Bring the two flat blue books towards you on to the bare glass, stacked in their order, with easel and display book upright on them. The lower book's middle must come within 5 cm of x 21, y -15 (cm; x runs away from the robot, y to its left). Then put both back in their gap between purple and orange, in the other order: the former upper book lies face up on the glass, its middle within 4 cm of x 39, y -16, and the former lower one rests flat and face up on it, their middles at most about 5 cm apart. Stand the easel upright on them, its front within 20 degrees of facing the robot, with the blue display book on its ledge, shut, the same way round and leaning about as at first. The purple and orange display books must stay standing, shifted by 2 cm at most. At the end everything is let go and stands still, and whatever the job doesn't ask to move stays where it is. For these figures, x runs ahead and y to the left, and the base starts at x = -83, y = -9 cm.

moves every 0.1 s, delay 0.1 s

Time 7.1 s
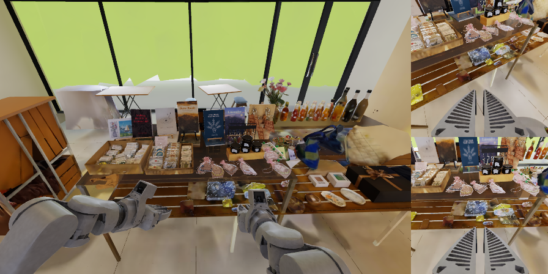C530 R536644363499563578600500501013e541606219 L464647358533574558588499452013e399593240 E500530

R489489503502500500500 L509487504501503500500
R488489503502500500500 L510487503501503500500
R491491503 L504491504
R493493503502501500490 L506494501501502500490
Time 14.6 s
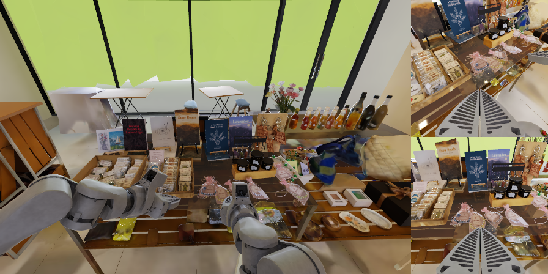C530 R524632362499558582600501500000e541601216 L476632359540571558583500444000e385567250 E500530

B521504500
B521504500
B522503500
B522503500
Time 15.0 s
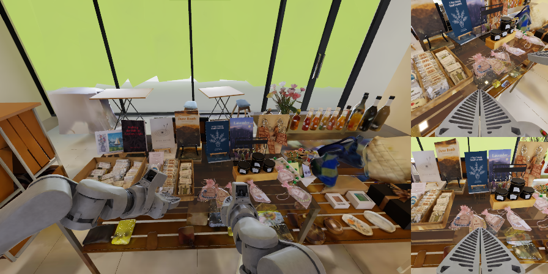C530 R523632360500558582600501499000e538602214 L474633358540571558582500443000e383567250 E500530

B522503500
B522503500
B522503500
B522503500
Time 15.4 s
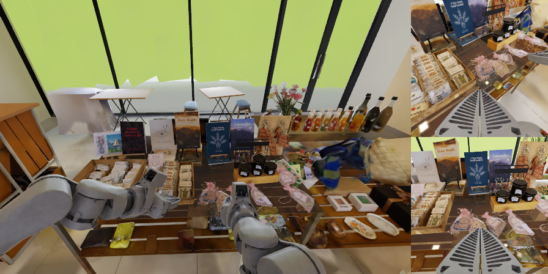C530 R524633362499558582600501501000e542602216 L475633358539571558583500444000e386568249 E500530

B522503500
B521503500
B521503500
B521503500
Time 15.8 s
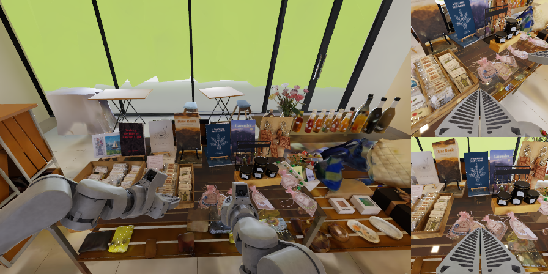C530 R526637361500558582600501500000e542606215 L477637358540571558583500444000e387572249 E500530

B521503500
B522503500
B522503500
B522503500
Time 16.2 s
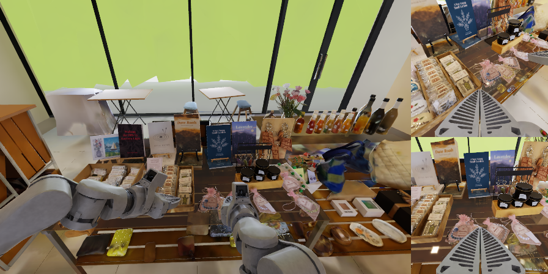C530 R524634360500558582600501500000e540604214 L476635356540571558583500444000e385569248 E500530

B522503500
B522503500
B521503500
B521504500
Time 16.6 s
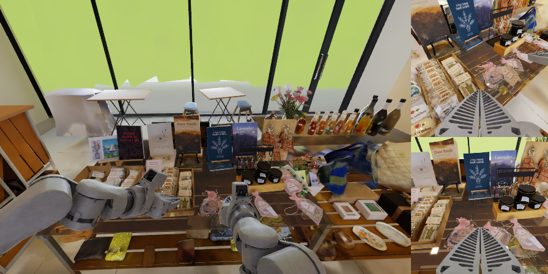C530 R524633362500558582600501499000e538602216 L475633359540571557582500443000e383568251 E500530

B521504500
B521504500
B522503500
B522503500
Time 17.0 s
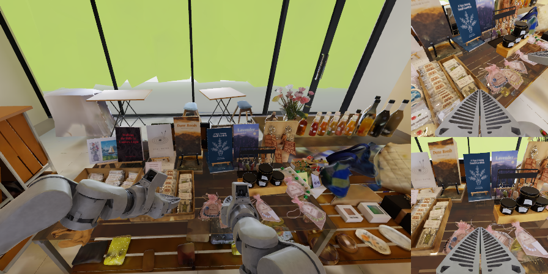C529 R525631362500558582600501500000e541601216 L476632359540571558583500444000e385566250 E500530

B522503500
B522503500
B522503500
B522503500
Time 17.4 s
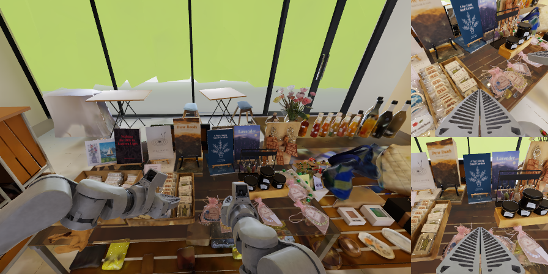C530 R529634359499558582600501501000e546604214 L480634355539571558583500445000e391569246 E500530

B522503500
B521503500
B521503500
B521503500
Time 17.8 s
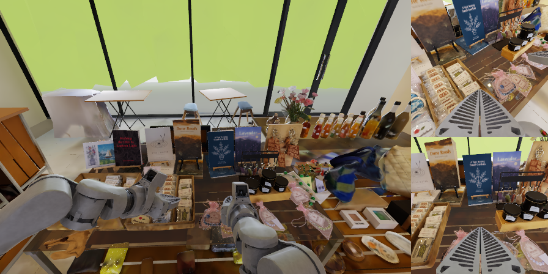C530 R523633363499558582600501501000e541602217 L475633359539571558583500444000e385568250 E500530

B521503500
B522503500
B522503500
B522503500
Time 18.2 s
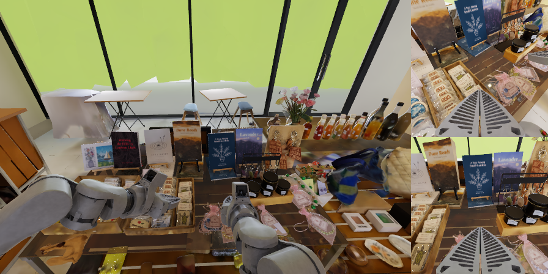C530 R523633362500558582600501499000e538602216 L474633358540571558582500443000e383568250 E500530

B522503500
B522503500
B521503500
B521504500
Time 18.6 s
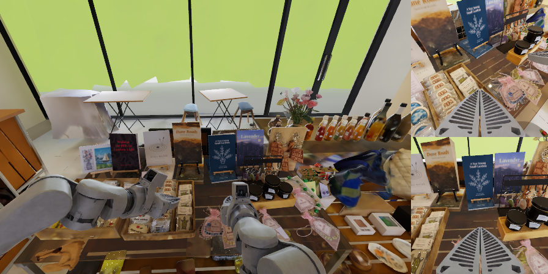C530 R524634362500558582600501499000e539603216 L476634359540571558582500443000e384569251 E500530

B521504500
B521504500
B522503500
B522503500
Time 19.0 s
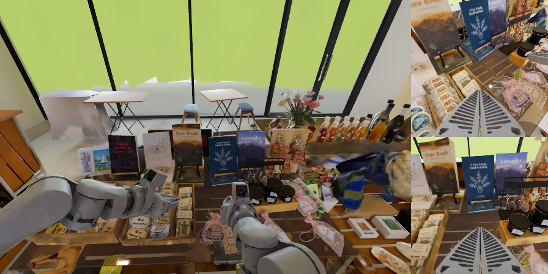C530 R523636362499558582600501500000e540605216 L475636358540571558583500444000e384571249 E500530

B522503500
B517503500
B512502500
B507502500
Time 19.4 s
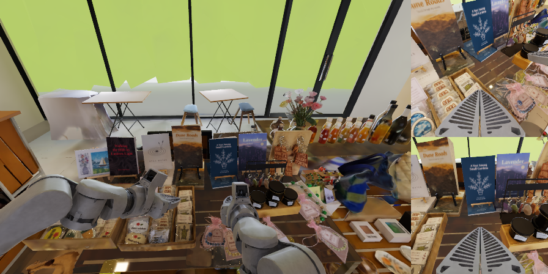C530 R522633361500558582600501500000e538603215 L474633358540571558583500444000e383568249 E500530

hold
hold
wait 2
R501502505 L501500500
R501505510500499500500 L503501501
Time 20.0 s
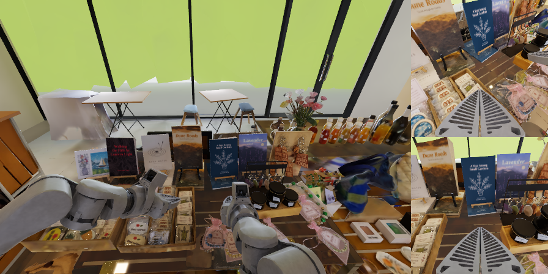C530 R524634361500558582600501499000e539603215 L475634358540571558582500443000e384568250 E500530

R501505513 L505501501500501500500
R501505514500498500500 L505501501e497492507
R500505514 L504500501e497490507
R501505513500498500500 L502499503
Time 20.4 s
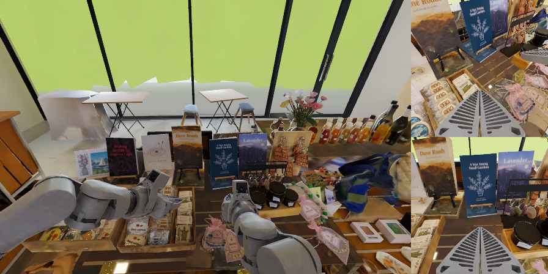C530 R525636366499558582600501501000e540605220 L478634358541571557582499442000e384568252 E500530

R500505512 L503500502
R501505513500498500500 L504500501500501500500
R500506513e507505516 L505501501
R501506514499499499500 L505501501
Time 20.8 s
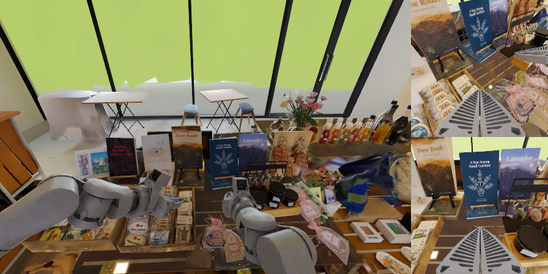C530 R525639371497558581600501503000e541606225 L479635359541571557581500442000e384567254 E500530

R502506514499499499500 L504501502e500496505
R502506513500498500500 L503501502e499495505
R501506513 L502499503
R501506513500499500500 L503500502500501500500
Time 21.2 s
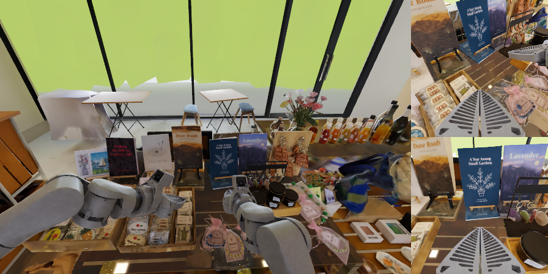C530 R526642377496559581600500505000e543608231 L481635359541571557581500441000e384566256 E500530

R500506512499498500500 L504501501
R501506513 L505501501
R501507513 L504501502
R500507512500498500500 L503501503
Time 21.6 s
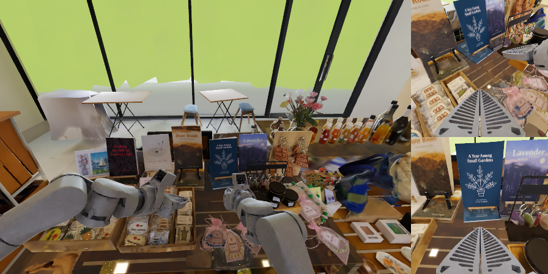C530 R527644382494559580600500507000e545609236 L483636359542571556580499441000e385567257 E500530

R500507513e509503512 L502502502501501501500
R502507513500498500500 L503502502e500498504
R503506513 L504501501
R502506512 L503499503
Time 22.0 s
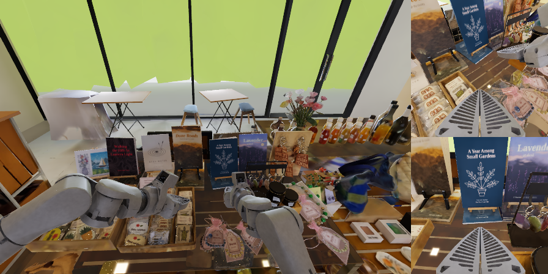C530 R527648387492560580600500509000e548609240 L484637360542571556580500440000e385568259 E500530

R500507512499498500500 L504501501
R501508512 L504502501
R502508512 L504502502
R500508512500498500500 L503502502500501500500
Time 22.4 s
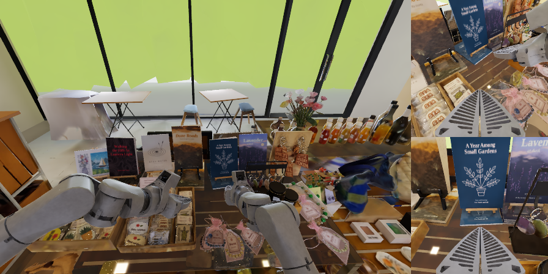C530 R528651391491560579599500511000e549610245 L486637360542571556580500440000e386568260 E500530

R500508512 L503502502
R502507512 L503502501
R501508511500499500500 L503502501
R500509511500498500500 L503503502
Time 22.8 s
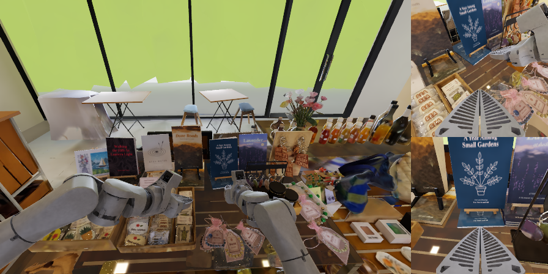C530 R528655396490561579599500513000e551610249 L487638360543571555579499439000e387569261 E500530

R500510511 L503503502e500498505
R501510511499499500500 L502502502501501501500e500497504
R500510510499498500500 L502500503
R501509511 L503501502
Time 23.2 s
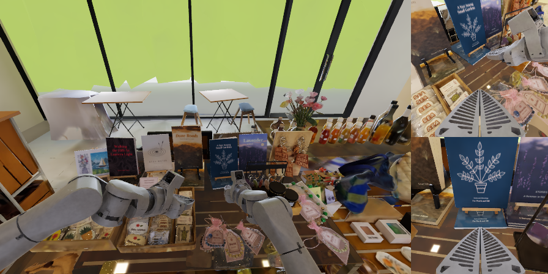C530 R528659400488561578599500515000e552609252 L488639361543571555579500439000e387569263 E500530

R501509510 L504502502
R500508506 L506505503500501500500
R499508503 L509508503
R499505501 L507504503
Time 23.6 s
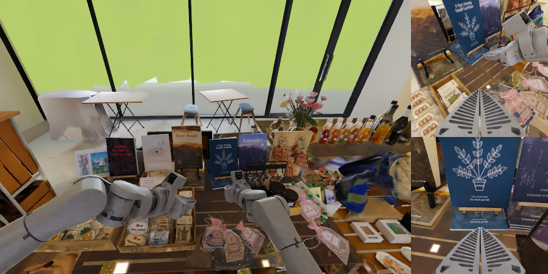C530 R528663403488561578599500516000e553609255 L490641362543571555578500438000e388571264 E500530

R498503499 L507504502500502500500
R498502498 L506507503
R499503497 L506506503
R499505496 L506505503
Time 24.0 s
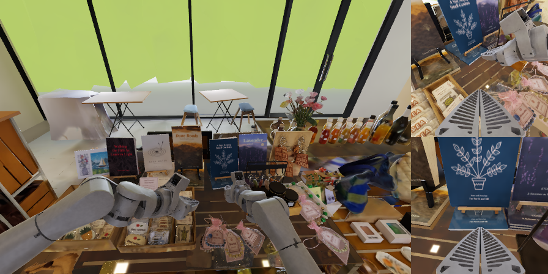C530 R529664403488561578599500516000e553609255 L493644362544572554577500437000e390573266 E500530

R498505496 L506506502501502500500
R498504496 L506506502
R498504496 L504504502
R498504496 L504504502
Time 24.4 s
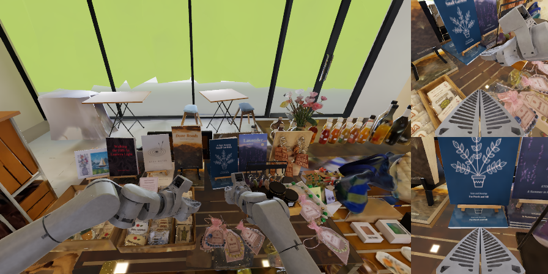C530 R529665403488561578599500515000e553609254 L495647363545572554576500436000e391574267 E500530

R498503497 L505504502
R498503497 L504503502500501499500
R498503497 L504503502
R498504496 L502503502
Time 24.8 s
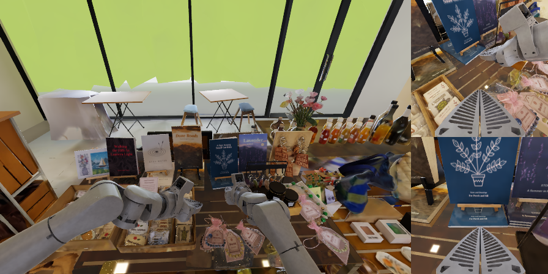C530 R529665402488561578599500515000e553609254 L496648363546571553576500435000e392575268 E500530

R498503496 L502502501
R498503497 L503501501
R497502497 L503502500
R497502497 L502502501500501500500
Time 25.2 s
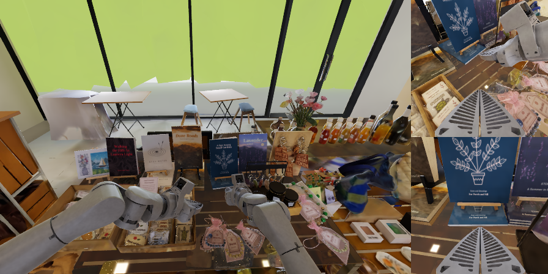C530 R529666402488561578599500515000e553609254 L497650364546571553576500435000e392575268 E500530

R498502497 L502502501
R498502498 L502502502
R498502498 L503502501
R498502498 L503502501
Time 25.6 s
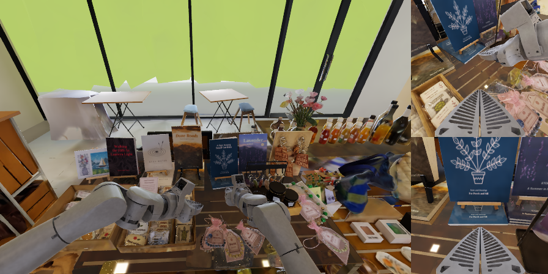C530 R529666402488561578599500516000e553609253 L497651364546572553576500435000e393575269 E500530

R499502498 L502501501
R499503498 L502502500500501500500
R499503498 L502502500
R499503497 L502502501
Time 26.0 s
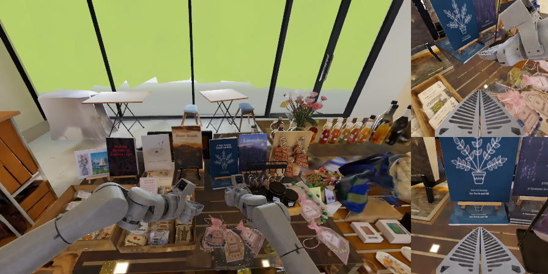C530 R529666402488561578599500516000e553609253 L498652364546572552575500434000e393576269 E500530

R499503497 L502501501
R499503497 L502500501
R499503498 L502499501
R499503498
R499503498
R500502498
R500502498
R499502498
R499502498
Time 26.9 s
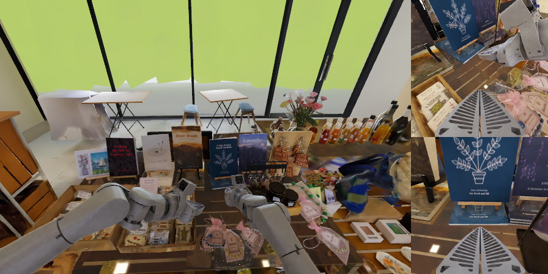C530 R529666402488561579599500516000e553610253 L498652364546572552575500434000e394576269 E500530

R500502498
R500502498
R499502498
R499502498
R500502498
R500496499499499500500
R500491499
R500486502
R501488506
R501492508
